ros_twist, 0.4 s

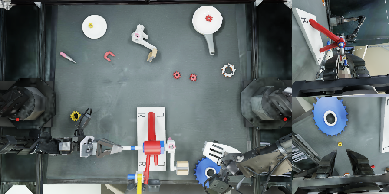R -167 -255 71, -1 2 -100, 40 92 1, 32. L -153 91 145, 2 -100 0, 3 0 100, 14. Camera -21 -3 832, 6 1 -100, 0 -100 -1

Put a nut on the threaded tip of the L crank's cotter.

right_twist: {linear: {x: -0.001, y: 0.002, z: 0.001}, angular: {x: 0.00, y: 0.01, z: 0.00}}
right_gripper: {position: 0.033}
left_twist: {linear: {x: 0.001, y: -0.001, z: 0.001}, angular: {x: -0.01, y: 0.43, z: 0.01}}
left_gripper: {position: 0.009}
